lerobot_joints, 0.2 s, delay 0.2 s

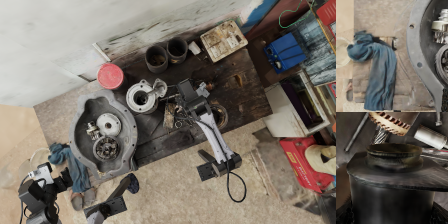R joints 7 103 104 -81 -2 74, 361 -255 210, 16 6 -98, -91 -38 -17, 52. L joints 11 75 99 -85 5 10, 268 347 323, 48 0 -88, -1 -100 -1, 93. Camera 292 -147 1404, 5 -1 -100, -35 -94 0
{"right_j1.pos": 7.3, "right_j2.pos": 103.0, "right_j3.pos": 104.4, "right_j4.pos": -81.3, "right_j5.pos": -2.0, "right_j6.pos": 74.4, "right_grip.pos": 55, "left_j1.pos": 11.0, "left_j2.pos": 75.2, "left_j3.pos": 99.0, "left_j4.pos": -85.0, "left_j5.pos": 5.5, "left_j6.pos": 9.9, "left_grip.pos": 99}

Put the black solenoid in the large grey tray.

{"right_j1.pos": 18.9, "right_j2.pos": 90.8, "right_j3.pos": 104.7, "right_j4.pos": -82.3, "right_j5.pos": -0.2, "right_j6.pos": 75.3, "right_grip.pos": 11, "left_j1.pos": 11.0, "left_j2.pos": 75.2, "left_j3.pos": 99.0, "left_j4.pos": -85.0, "left_j5.pos": 5.5, "left_j6.pos": 9.9, "left_grip.pos": 99}
